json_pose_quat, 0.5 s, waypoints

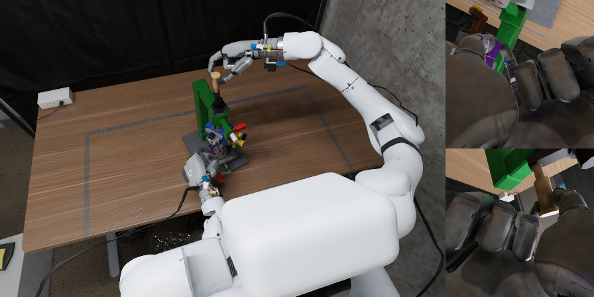R 547 -34 382, -23 60 -77, -93 -36 0, 18, tips -59 -150 230, -57 -177 232, -30 -144 134, -9 -147 131, 10 -154 122. L 448 18 129, 62 -54 -57, 67 75 1, 9, tips -56 159 219, -57 179 222, -30 153 127, -9 155 124, 10 161 115. Camera -82 119 993, 52 -14 -84, -27 -96 0
{"right": {"position": [0.547, -0.034, 0.382], "rotation": [0.191, -0.775, 0.532, 0.283], "gripper": 0.018, "thumb": [-0.059, -0.150, 0.230], "index": [-0.057, -0.177, 0.232], "middle": [-0.030, -0.144, 0.134], "ring": [-0.009, -0.147, 0.131], "little": [0.010, -0.154, 0.122]}, "left": {"position": [0.448, 0.018, 0.129], "rotation": [0.433, 0.319, 0.828, -0.160], "gripper": 0.009, "thumb": [-0.056, 0.159, 0.219], "index": [-0.057, 0.179, 0.222], "middle": [-0.030, 0.153, 0.127], "ring": [-0.009, 0.155, 0.124], "little": [0.010, 0.161, 0.115]}}

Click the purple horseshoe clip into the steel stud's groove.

{"right": {"position": [0.546, -0.033, 0.382], "rotation": [0.192, -0.775, 0.531, 0.284], "gripper": 0.008}, "left": {"position": [0.451, 0.019, 0.139], "rotation": [0.421, 0.318, 0.836, -0.151], "gripper": 0.000, "thumb": [-0.056, 0.158, 0.220]}}
